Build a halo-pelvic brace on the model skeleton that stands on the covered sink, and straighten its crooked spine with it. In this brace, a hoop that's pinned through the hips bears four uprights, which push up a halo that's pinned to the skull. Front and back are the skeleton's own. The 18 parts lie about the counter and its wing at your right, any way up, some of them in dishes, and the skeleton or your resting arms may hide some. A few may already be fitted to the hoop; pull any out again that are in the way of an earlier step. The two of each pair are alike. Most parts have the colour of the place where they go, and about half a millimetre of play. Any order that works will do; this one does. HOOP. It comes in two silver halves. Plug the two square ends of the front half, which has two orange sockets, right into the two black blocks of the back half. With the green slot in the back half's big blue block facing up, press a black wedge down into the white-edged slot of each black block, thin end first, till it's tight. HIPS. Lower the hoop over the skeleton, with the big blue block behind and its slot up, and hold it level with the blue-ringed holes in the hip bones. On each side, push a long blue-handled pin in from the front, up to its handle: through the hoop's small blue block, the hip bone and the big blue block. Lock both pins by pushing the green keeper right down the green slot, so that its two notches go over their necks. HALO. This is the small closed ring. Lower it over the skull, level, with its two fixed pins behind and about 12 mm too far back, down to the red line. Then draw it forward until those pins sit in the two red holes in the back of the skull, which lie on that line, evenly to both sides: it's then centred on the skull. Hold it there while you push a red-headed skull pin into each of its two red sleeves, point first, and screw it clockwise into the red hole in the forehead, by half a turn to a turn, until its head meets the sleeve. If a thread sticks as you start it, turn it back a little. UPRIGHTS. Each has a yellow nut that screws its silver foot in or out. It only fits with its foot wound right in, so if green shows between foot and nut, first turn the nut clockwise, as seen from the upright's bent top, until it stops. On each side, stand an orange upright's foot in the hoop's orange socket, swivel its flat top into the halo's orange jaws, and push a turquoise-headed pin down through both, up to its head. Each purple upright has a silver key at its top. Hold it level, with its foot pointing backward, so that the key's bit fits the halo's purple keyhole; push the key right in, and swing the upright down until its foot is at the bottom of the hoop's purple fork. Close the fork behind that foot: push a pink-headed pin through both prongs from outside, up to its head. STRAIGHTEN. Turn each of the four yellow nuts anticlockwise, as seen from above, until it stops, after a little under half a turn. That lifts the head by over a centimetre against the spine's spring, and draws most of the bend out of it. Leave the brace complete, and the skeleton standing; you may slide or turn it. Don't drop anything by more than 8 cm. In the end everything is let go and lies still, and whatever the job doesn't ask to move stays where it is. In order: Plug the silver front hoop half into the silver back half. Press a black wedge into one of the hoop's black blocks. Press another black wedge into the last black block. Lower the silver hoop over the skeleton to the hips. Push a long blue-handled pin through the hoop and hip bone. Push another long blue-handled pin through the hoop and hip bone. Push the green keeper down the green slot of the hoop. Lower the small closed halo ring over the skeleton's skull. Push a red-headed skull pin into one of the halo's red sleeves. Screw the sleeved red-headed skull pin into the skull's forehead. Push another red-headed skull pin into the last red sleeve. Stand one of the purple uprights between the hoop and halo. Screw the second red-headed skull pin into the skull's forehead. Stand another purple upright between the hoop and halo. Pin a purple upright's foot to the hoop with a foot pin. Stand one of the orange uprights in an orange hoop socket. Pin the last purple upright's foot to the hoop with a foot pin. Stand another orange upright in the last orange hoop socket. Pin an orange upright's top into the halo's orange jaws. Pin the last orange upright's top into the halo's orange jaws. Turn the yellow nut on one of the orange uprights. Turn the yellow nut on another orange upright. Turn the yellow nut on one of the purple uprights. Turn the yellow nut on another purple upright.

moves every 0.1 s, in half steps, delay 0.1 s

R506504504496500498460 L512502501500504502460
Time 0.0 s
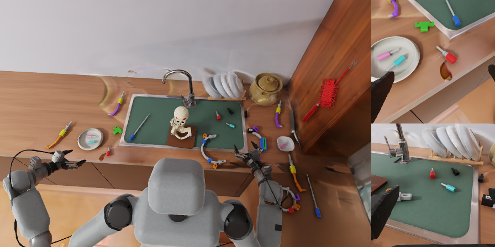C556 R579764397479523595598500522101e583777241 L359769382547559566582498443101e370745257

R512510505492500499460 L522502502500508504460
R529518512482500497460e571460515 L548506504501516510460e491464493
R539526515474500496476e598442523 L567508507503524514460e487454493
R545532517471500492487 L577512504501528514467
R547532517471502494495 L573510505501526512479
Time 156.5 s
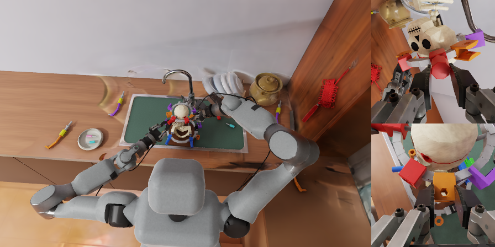C556 R510745425447579532550499586024e585647327 L481741418569499573431470565021e356735309

L502502498511500509490
L502502498504500504490
hold
hold
hold
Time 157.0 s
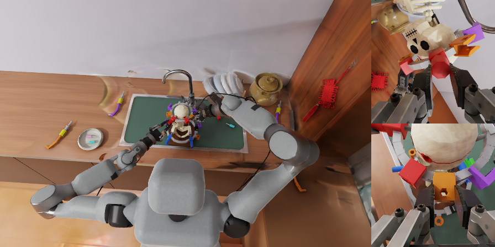C556 R510745425447579532550499586024e585647327 L481741417569499573433460563019e356735309

R502500500500500500514
R502500500500500500513
R502500502500500500510
R505498508
R504498506
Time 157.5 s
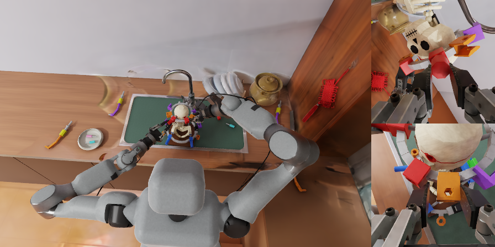C556 R509745424447579531550500587036e585647327 L481741417569499573433460562019e356735309

R504500504
R502500504
L500500500500502500514
L500500500500502500513
L500502500500500502511
L496500502
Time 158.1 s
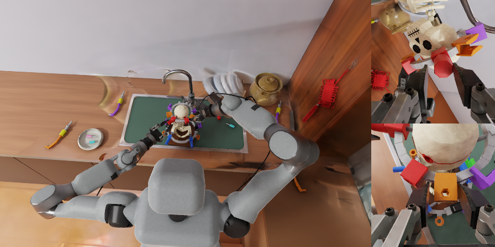C556 R509745425447579531550499587036e585647327 L481742417569499572434460563029e356735309

hold
hold
hold
R508490495
R514480493
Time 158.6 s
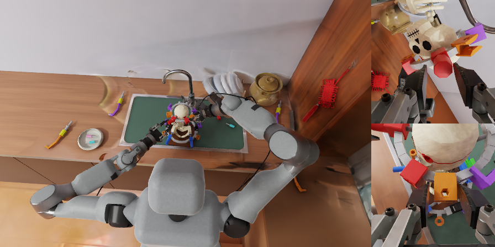C556 R510745424447579531550499587036e586647326 L481742417569499572434460563031e356734309

R523474490502502502500 L496498498
R529474490502504502500 L492498495
R536492497502510502500 L481502481
R537510507502512502500 L474504470
R539534513502516504500 L463502489492496501512
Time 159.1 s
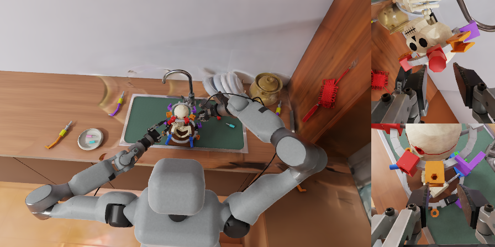C556 R517741424448578535554498584036e590647321 L478740415569498573433459562031e355727307

R542544521504520506500e538526499 L455496509486492501512
R554568526505526508500e547538507 L435480541482486501509
R561582534507530508500 L422470560480484501500
R567594533505532508500 L411468575480480503500
R565592533505532508500 L410474579478478504500
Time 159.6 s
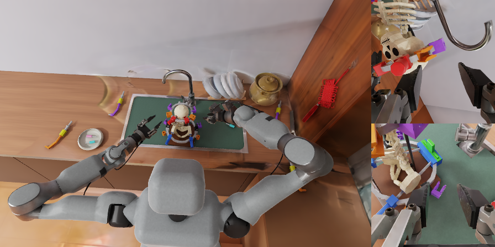C556 R531755433455573552572496569036e598655323 L463738423561511579427470561042e354707303

R561586532505530508500 L417484574480480501500
R552578526505528508500e536554525 L423492568482482501500e497528512
R554576528505528508500e534558528 L427510564480480499500e498570522
R552576530505526508500 L425520564480480499500
R557578536507528508500 L427528568480480497500
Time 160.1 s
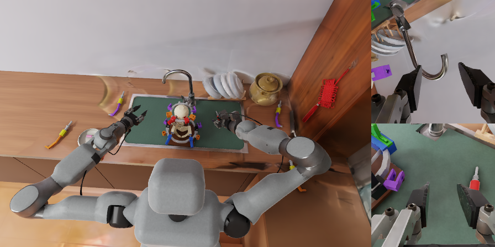C556 R547775443467566567588497547036e606667330 L442739440545530584417479552042e354715305

R561582540507532508500 L417536572478478500500e520624555
R549578538504526506500 L425540568480480499500e522594557
R533568540502518504500e503560544 L432536561482482497500
R517550539502512502500e499550536 L436542555482484499500
R507536536502508502500 L442544554484484499500
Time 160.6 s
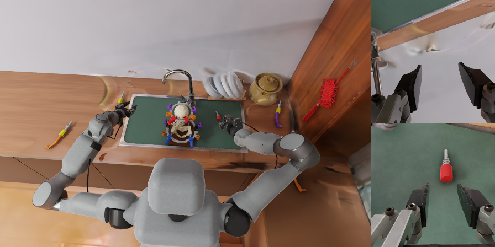C556 R560793453480562576597499526036e608680340 L423750455531546583409487540042e358735317

R499516520 L434554559482484499500
R499504508 L430564563478484500500
R498498504 L423574568478482500500
R498498502 L421574570478482502500
R496496502 L425580570478484500500e523462570
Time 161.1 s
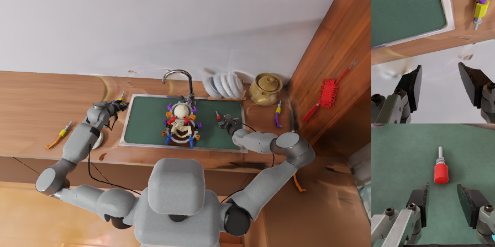C556 R560797456482561577597499524036e607685344 L406765471519560578404494529042e360729330

R496496502 L425578570478484502500
R498496500 L427578568480486501500
L433576565482486499500
L442570556484488499500
L456562551488490501500e547486567
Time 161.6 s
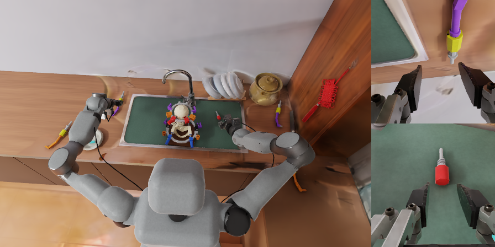C556 R560796456482561577597499524036e607685344 L390784487512572568402499518042e368724347

L473546538494494502500e538486549
L484534525496498502500
L491520513
L497512510
L500508504
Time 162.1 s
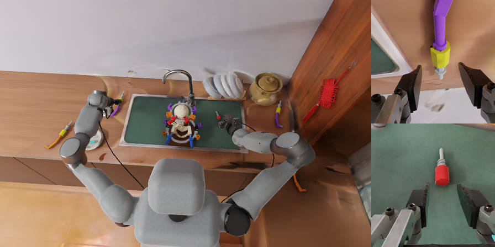C556 R560796456481561577597500524036e607684344 L385792495509575565401499515042e376722357

L504506502e504490506
L504506500e502490504
hold
hold
L504500500
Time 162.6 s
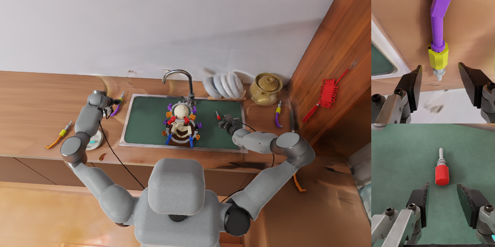C556 R560796456481561577597500524036e607685344 L385793495509575565401499515042e377721358

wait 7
R497508510 L501510508
R495516518 L501520516498498500500
R492524529 L500532522
R491528535 L498542524
R491528535 L494542523
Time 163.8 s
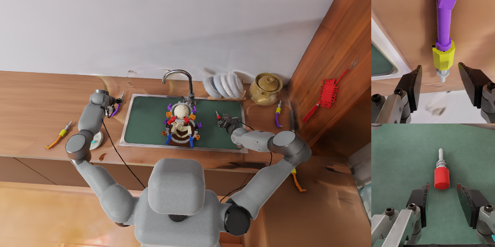C556 R559799460482561577597499524036e605687348 L387796499509576565401499515042e381722362

R492526533 L493538519498498498500e538502531
R494518523 L491526513e528496524
R495510512 L484514507
R496504506498500502474 L488502505500498502474
R496502502498500502474 L496502502500500500474
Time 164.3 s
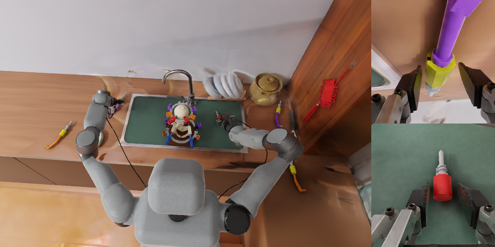C556 R558804466482561577597500523032e602691353 L386802503509576564401500514039e387723368

R498502500500500500481 L498502500500500500481
R498502500500500500490 L496502498500500502490
R498502500500500500490 L498502498500500502490
R498502500500500500490 L496502498500500500490
L496502498
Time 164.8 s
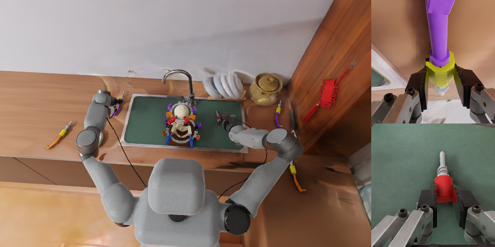C556 R558804466482561577597500523020e602691353 L387802503510576564401500515027e388723368

L496502498
hold
hold
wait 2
R500488498 L500490500
R500476498 L500478500
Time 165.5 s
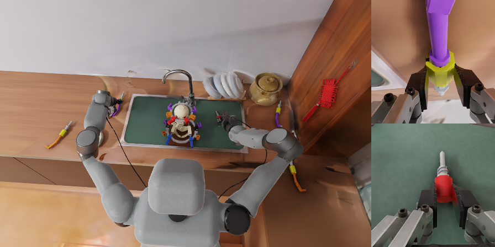C556 R558804466482561577597500523020e602691352 L386802503509576564401500514027e387723368

R496448494498500502490 L504450496500498500490
R493428490498500506490 L508426495500496498490
R480420477499498514490 L523416486500494496490
R471426460495496518490 L534418475500490494490
R458434443492494525490 L549424458497486492490e461444461
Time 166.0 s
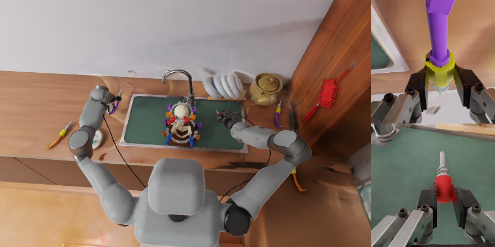C556 R555791462477562575597507524020e606685345 L387791499506578563400501509027e382717364

R449434434492494529490e551496426 L558428448497484492490e465432460
R448440426490494531490e555506424 L555436436496484494490
R443436428490492533490 L553440430493484492490
R440432424491492535490 L557440424495482488490
R440430420491492535490 L560436421497478484490
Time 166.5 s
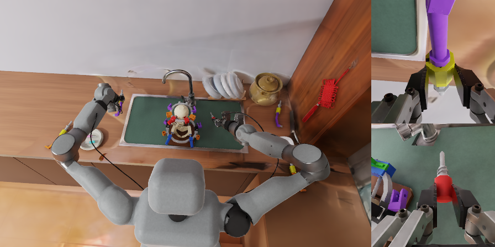C556 R543777444457561567590534527020e617684328 L397776483501581559401509490027e373707354

R437428412491492537490 L557442408495476482490e468476450
R435428409489492539490 L559444399495474482490e470480452
R433428407489490539490 L561460397491472485490
R433426407489490539490e534556423 L571476398489472485490
R439430412489492537490e529560430 L576490410487474489490
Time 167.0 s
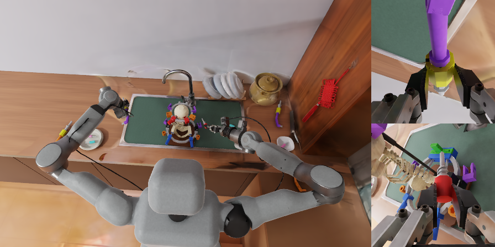C556 R528761421434550557572564527020e626691309 L410766459498585552410522462027e366704343

R442432418490492533490 L572504420485476491490
R451444433494494527490 L558508446488482495490
R458454447494496523490 L544506465492490497490
R465462456494496521490 L523498486
R467464460495494518490 L510496497
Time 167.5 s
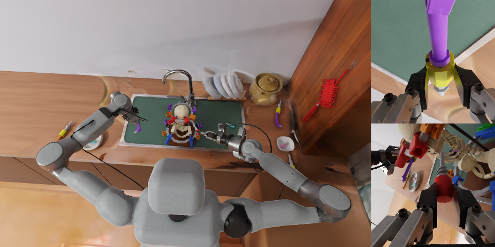C556 R515748404421536549552582523020e631702297 L423768443495590542420522444027e367702345

R471472484497496512490 L504494502
R474482506501498508490 L502494502e504478498
R485490513 L502494502e504474498
R493496511 L500494504
R497494508 L504498502
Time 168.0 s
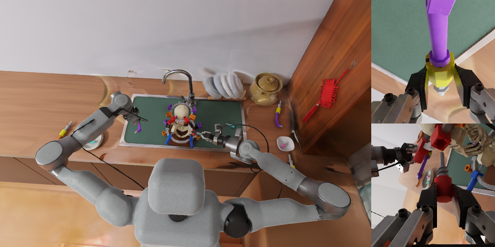C556 R509744402417530547544587523020e630700299 L424767443495590542420522444027e368699344

R500494504
R502494502
R500494502
R500494502
R500494502
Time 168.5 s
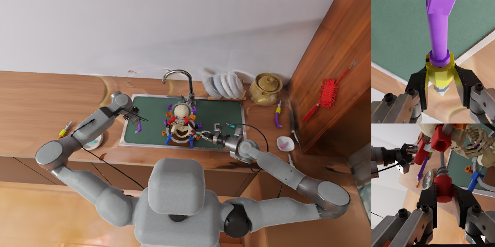C556 R509744402417530547544587523020e630699300 L424767443495590542420522444027e368699345

R500494502
hold
hold
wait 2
R500500502498500500490
R500498506496498498490
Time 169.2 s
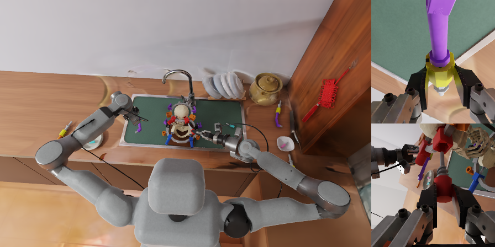C556 R509743403417530547544587523020e630699300 L424767443495590543420522444027e368699344

R497500508
R497500512
R495504512
R495504512
R495502512e499500514
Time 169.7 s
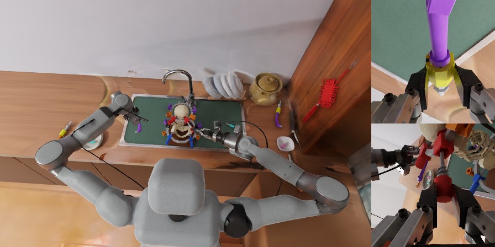C556 R508743405417531546544587522020e629695303 L424767443495590543420522444027e368699344

R495502510e499504512
R497504510
R495504510
R495502512
R495502512
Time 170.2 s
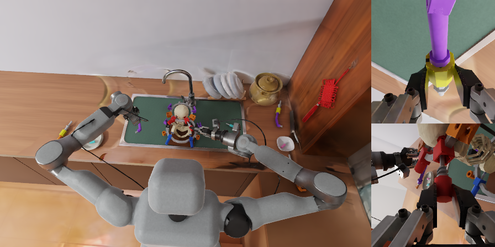C556 R507743407417531546544587522020e628694307 L424767443495590543420522444027e368699344

R495504512
R495504512
R495504510e499508512
R495502512e501510512
R495502510
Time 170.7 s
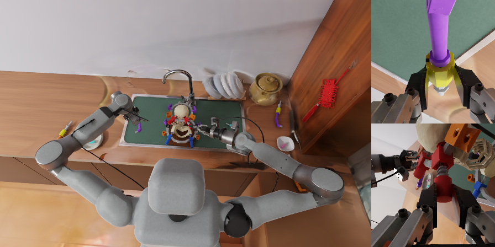C556 R506743410417531546544587522020e627693311 L424767443495590543420522444027e368699344

R495502510
R495502510
R495502512
R497502508
Re502510502
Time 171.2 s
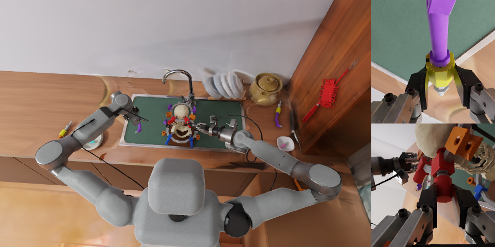C556 R504743413417531546545587522020e626692314 L424767443495590543420522444027e368699344

Re504512498
hold
hold
hold
R500502500500500500516
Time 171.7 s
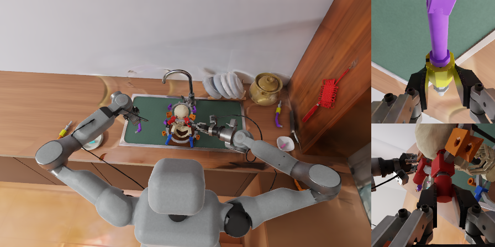C556 R504743413417531546544587522020e626694314 L424767443495590543420522444027e368699344

R500502500500500500516
R500500500500500500513
hold
hold
hold
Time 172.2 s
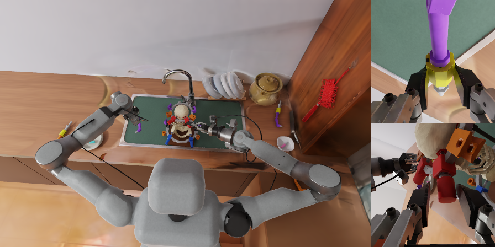C556 R504743413417531546544587522034e626694314 L424767443495590543420522444027e368699344

hold
R500500500512498493500
R502500500523496486500
R500496498548490472500
R498496498569486459500
R496496496575484452500
R496498494576482448500
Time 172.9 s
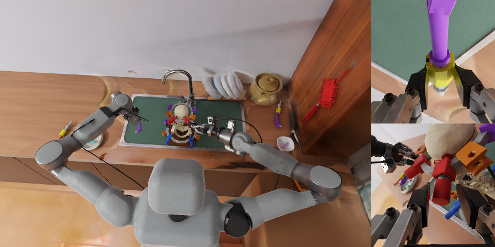C556 R505743414421532552560556557034e626693313 L424767443495590543420522444027e368699344

R496498496576482446500
R496498494576482444500e500492496
R496498494574482440500e498490496
R496496496572484441500
R496496496570484437500
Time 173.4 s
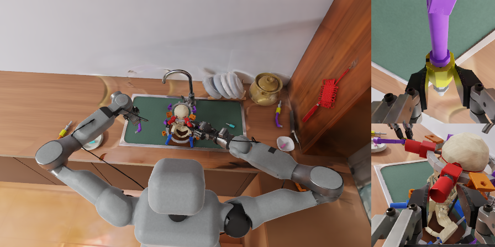C556 R505743414429531563556471578035e626690312 L424767443495590543420522444027e368699344

R498502494565484435500
R496498494565482433500
R498500494565482431500
R496500494563484429500
R498502494561484427500
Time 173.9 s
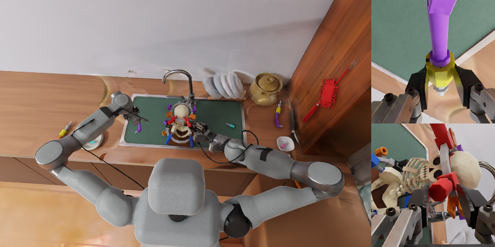C556 R506743415438530573505409542035e621680314 L424767443495590543420522444027e368699344

R495500492559482425500e455434517
R498502494557484424500e441424520
R498504494554486422500
R497504492550486422500
R499504492539488435500
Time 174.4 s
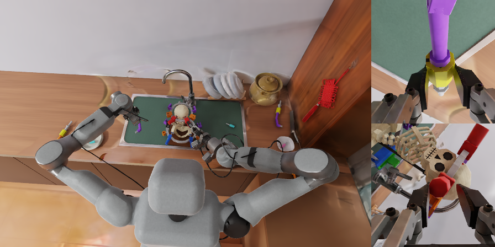C556 R506742415448528581439421489035e606661320 L424767443495590543420522444027e368699344

R500504494532490445500
R502504498523492458500
R502504496518494467500e495500508
R504502500521496460500e537530513
R500502498523494456500
